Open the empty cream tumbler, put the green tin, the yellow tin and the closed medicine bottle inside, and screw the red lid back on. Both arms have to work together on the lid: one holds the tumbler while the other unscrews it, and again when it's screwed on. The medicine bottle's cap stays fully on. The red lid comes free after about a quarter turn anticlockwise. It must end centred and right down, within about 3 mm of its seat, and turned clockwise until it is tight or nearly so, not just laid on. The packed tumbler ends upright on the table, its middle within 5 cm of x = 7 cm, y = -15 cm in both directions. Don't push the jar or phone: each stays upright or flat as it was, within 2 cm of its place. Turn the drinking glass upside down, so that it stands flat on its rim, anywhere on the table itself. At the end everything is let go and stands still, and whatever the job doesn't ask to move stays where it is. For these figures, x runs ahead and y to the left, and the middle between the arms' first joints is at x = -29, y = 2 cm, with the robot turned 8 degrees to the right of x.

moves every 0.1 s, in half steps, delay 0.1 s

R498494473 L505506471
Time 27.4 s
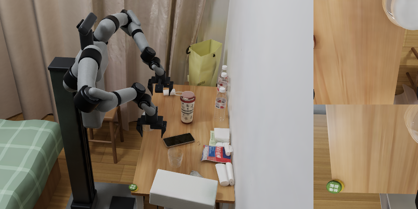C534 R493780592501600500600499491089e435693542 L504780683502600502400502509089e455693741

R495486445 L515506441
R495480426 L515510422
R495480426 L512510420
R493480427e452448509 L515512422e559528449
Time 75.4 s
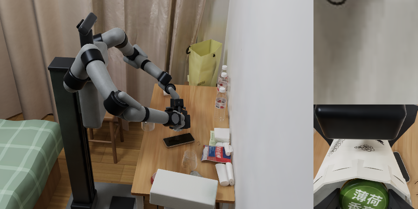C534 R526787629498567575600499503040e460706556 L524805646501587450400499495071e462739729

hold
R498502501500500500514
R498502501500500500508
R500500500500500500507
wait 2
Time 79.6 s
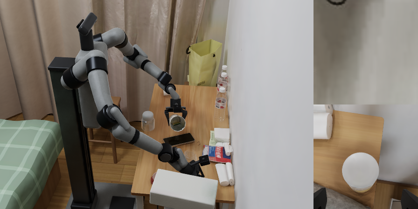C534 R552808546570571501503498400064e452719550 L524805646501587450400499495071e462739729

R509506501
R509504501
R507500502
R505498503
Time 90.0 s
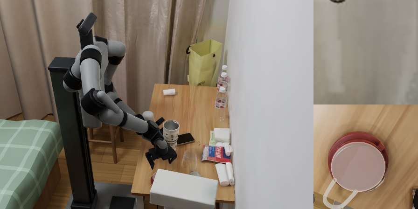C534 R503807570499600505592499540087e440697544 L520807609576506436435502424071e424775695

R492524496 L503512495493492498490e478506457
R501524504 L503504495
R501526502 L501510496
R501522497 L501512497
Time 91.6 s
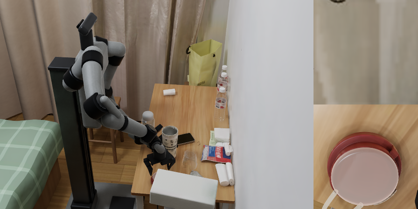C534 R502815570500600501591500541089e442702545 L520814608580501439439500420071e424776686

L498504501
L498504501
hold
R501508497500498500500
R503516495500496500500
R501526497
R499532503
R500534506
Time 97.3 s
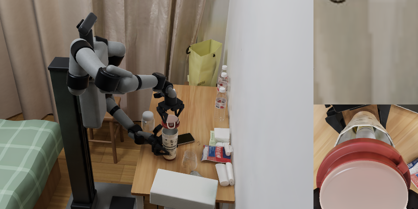C534 R515769611502600499580499560072e452680556 L520814608580500440440500420071e424776686

R501500491e504430560
R506494492e503428568
R510490491e503430575
R509492489e502434579
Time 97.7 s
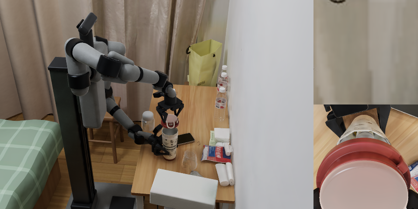C534 R514769612502600500579499561072e454669566 L520814608580500440440500420071e424776686

R510494486e502438585
R510492486e502444590
R511490488e500450592
R513490487e501456594
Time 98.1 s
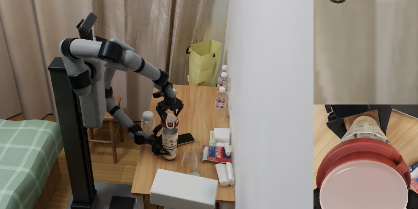C534 R514769612501600500579499561072e455661578 L520814608580500440440500420071e424776686

R515490487e500462599
R513490489e500470590
R514488491
R512490492
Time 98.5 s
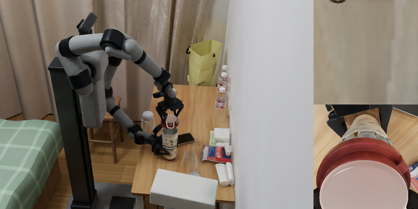C534 R514769612501600499579499561072e455656590 L520814608580500440440500420071e424776686

R507494489
R505496490
R504498499
hold
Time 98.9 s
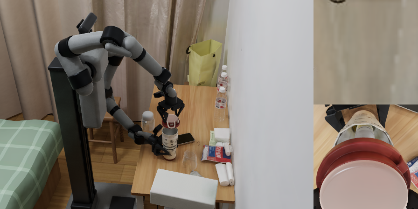C534 R515768611503600499580498560072e455655593 L520814608580500440440500420071e424776686

hold
hold
hold
hold
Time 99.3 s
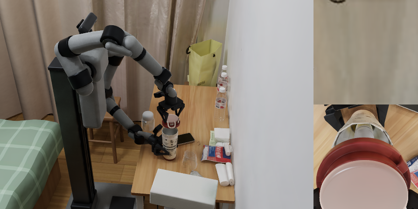C534 R516768611503600499580498560072e455655594 L520814608580500440440500420071e424776686

hold
R498504501
R496506501
R492510502
R490512503e501510464
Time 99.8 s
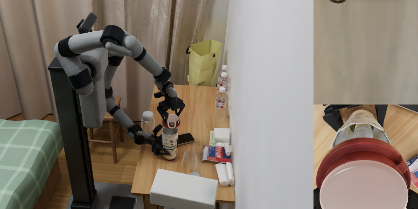C534 R516768611504600499580498560072e455655595 L520814608580500440440500420071e424776686

R490512503e502514455
R485514500
R487514494
R488514502
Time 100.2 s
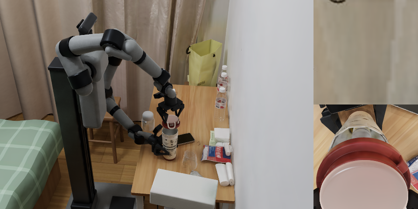C534 R516770612505600499580497560072e456657589 L520814608580500440440500420071e424776686

R488512502e501516464
R492512501e502520455
R491512499
R494514494
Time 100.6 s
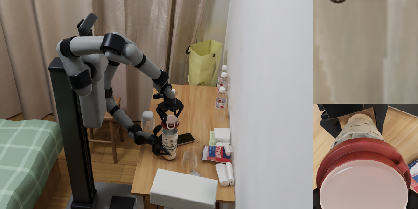C534 R515772612505600499580497560072e456659585 L520814608580500440440500420071e424776686

R494514500
R496514499e505518475
R496514501e505520471
R492514501
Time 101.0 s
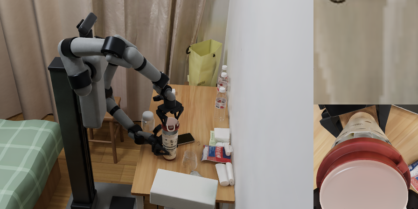C534 R515774612505600499580497560072e457661582 L520814608580500440440500420071e424776686

R493516498
R494514500
R496514499
R497512499e504516480
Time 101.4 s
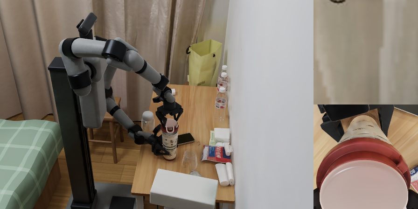C534 R514776612504600499580498560072e458663580 L520814608580500440440500420071e424776686

R498514501e503518478
R494512502
R492514501
R494512502
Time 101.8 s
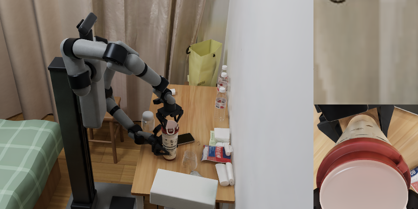C534 R515778611504600499580497560072e459665578 L520814608580500440440500420071e424776686

R496514501
R498514501
R499514503e506516486
R498514501e505518484
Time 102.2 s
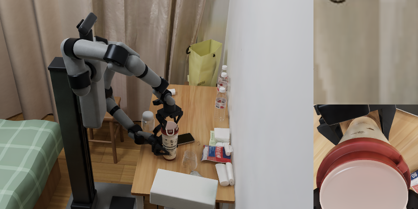C534 R514780612504600499580497560072e460666578 L520814608580500440440500420071e424776686

R497512499
R498510501
R500512500
R498514501
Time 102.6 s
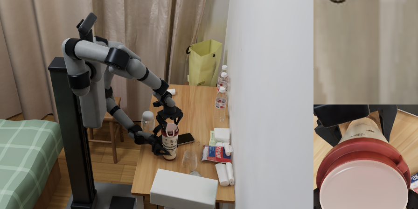C534 R515782612504600499580497560072e461669576 L520814608580500440440500420071e424776686

R498514501
R498514501
R498512501
R498508501
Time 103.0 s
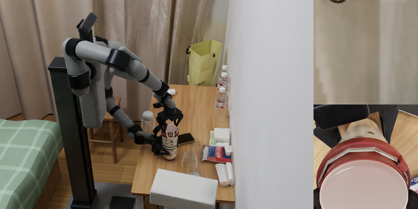C534 R515784612503600499580498560072e462670576 L520814608580500440440500420071e424776686

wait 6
R498504501
R498504501500506500490
R498504501500514500490
R498504501500524500490
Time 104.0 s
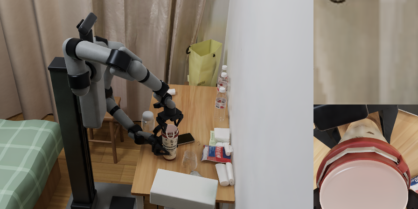C534 R515785612503600499582498558072e462671576 L520814608580500440440500420071e424776686

R498504501502530499490
R498504501502536499490
R498504501502538499490
R498506501502538499490
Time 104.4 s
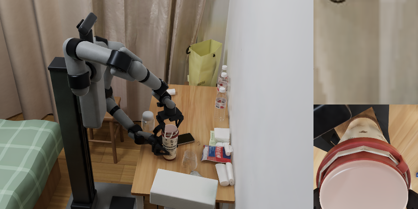C534 R515785612503600498591498541072e462671576 L520814608580500440440500420071e424776686

R499504503504540499490
R496504501504540499490
R496504501502540499490
R498504501502540499490
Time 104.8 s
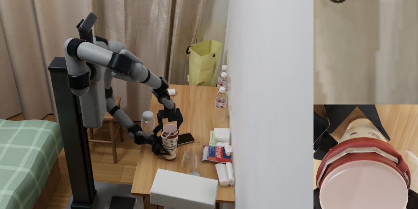C534 R515785612503600498599497510072e464674575 L520814608580500440440499420071e425776686

R496504501502538499490
R496502501502538499490
R496502501503540501490
R496502501504540501490
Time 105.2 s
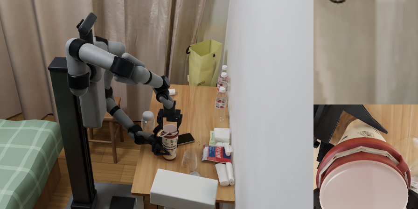C534 R515785612504600497599496485072e465677574 L520814608580500440440499420071e425776686

R496502501504540501490
R496500501503538501490
R499500503503536501490
R499498503503530501490
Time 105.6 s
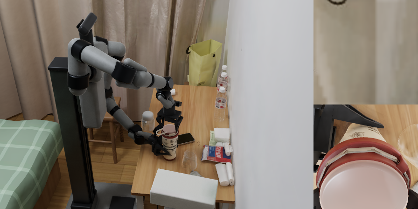C534 R515785612504600498589496455072e467682572 L520814608580500440440500420071e424776686

R497498503502524499490
R499496503502516499490
R499496503503512501490
R501494502503510501490
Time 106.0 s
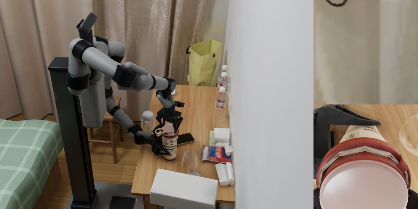C534 R515785612504600497582495443072e468685571 L520814608580500440440500420071e424776686

R499494503503508501490
R499494503503506501490
R499494503502506499490
R499496503502506499490e501488508
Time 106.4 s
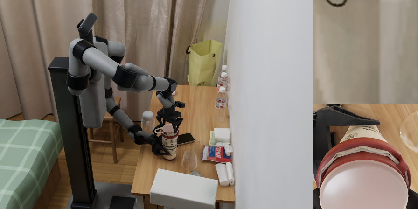C534 R514785612504600498579496439072e468685571 L520814608580500440440500420071e424776686

R501496502503506501490e501486510
R502494499501506502490
R503494501500506500490
R501494502500506500490
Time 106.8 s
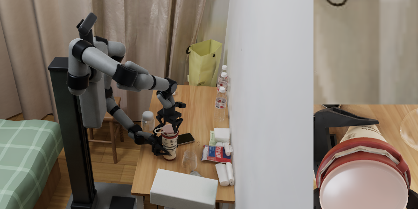C534 R514785612503600498576496436072e468684572 L520814608580500440440500420071e424776686

R499496503
R499496503503506501490
R499496503502506499490e500482513
R501496502502506499490e499478517
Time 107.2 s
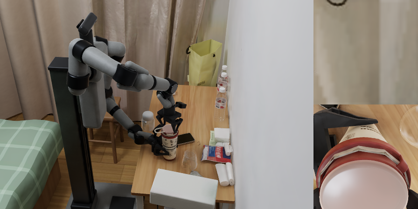C534 R514785611504600498574496433072e468684572 L520814607580500439439500420071e424776686

R501494502500504500490
R501494502500506500490
R501494504502506499490
R501494504502506499490
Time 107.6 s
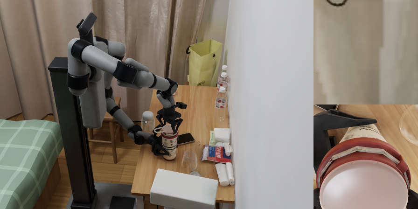C534 R514785611504600498572496431072e468682574 L520814607580500439439500420071e424776686

R501496502503506501490e499480517
R501496502503506501490e500476521
R503494503500506500490
R501496504502506499490
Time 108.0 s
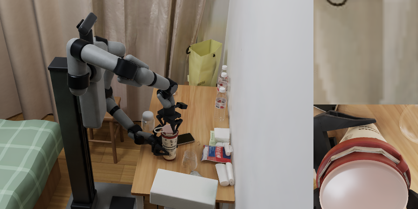C534 R514785611503600498569496428072e468679577 L520814607580500439439500420071e424776686

R501494504502506499490
R499494504502508499490e500480519
R499496504502508499490e500476525
R503494503500506500490
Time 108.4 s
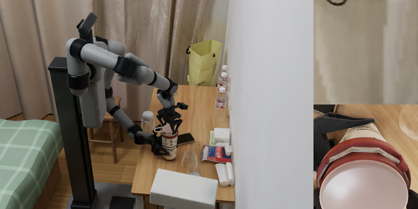C534 R514785611504600498565496424072e468678578 L520814607580500439439500420071e424776686

R503494503502506499490
R503496503502508499490
R501496504502508499490e499482521
R501496502502508499490e498478528
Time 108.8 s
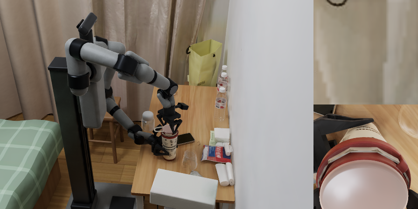C534 R514785611503600497563496422072e468677580 L520814607580500439439499420071e424776686

R500500500500500500490
R500500500500500500490
hold
hold
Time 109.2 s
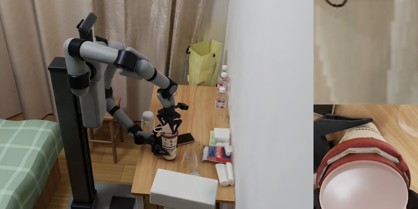C534 R514785611504600497561495421072e468675583 L520814607579500439439500421071e424776686

R499500498500502500519 L501500502500500500520
R499500498500502500519 L500500500500500500520
R499500498500500500517 L500500500500500500518
hold
